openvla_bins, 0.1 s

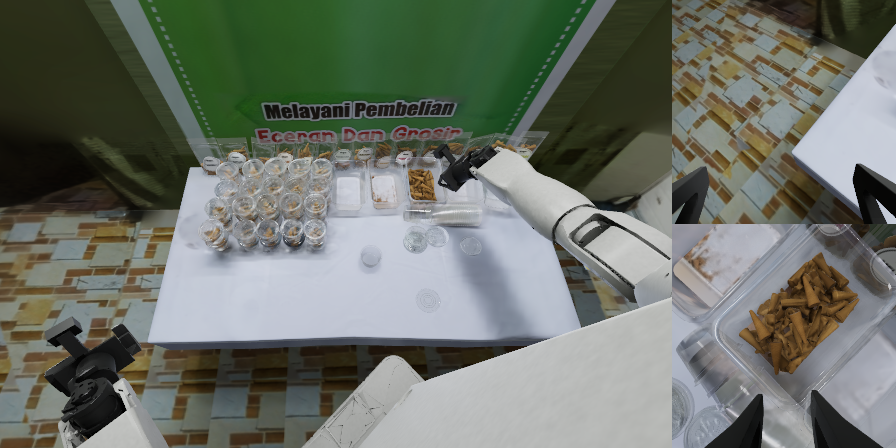R 356 -145 1098, -25 11 96, 71 -66 26, 29. L -486 245 672, -58 -16 79, 74 -50 44, 89. Base. Head -43 60. Camera 1064, -1 -49 -87

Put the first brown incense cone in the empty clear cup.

128 127 129 128 127 127 82 128 128 128 128 128 128 252 128 128 128 128 128
